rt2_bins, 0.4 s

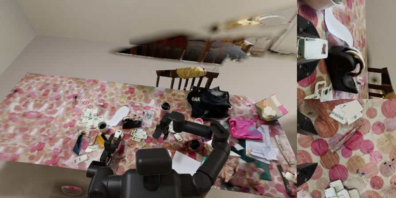R 400 -93 114, -7 5 -100, 57 82 0, 58. L 422 255 52, 91 -24 -34, -26 -96 -1, 45. Camera -97 33 1333, 57 -3 -82, 0 -100 3

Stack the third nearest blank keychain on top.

0 128 128 128 128 128 128 115 128 128 122 128 128 128 172
